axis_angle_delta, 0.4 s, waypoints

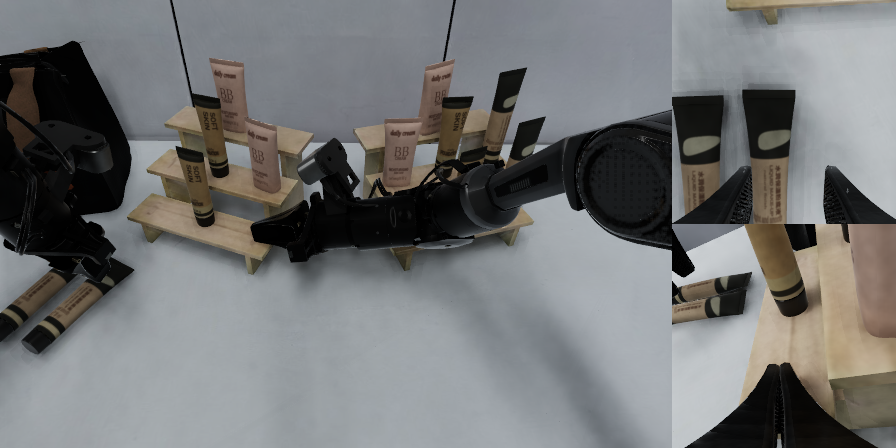R 435 68 54, 17 94 -29, 91 -26 -31, 0. L 372 253 67, 25 -6 -97, -40 -92 -5, 37. Camera 29 -13 439, 74 -2 -68, -1 -100 1

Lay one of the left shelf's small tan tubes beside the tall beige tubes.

right position: -0.1 -0.3 -1.3; rotation: -0.94 0.26 -0.24 2.1
left position: 1.8 -3.2 3.3; rotation: -0.22 -0.97 -0.05 28.4; gripper: 3.7
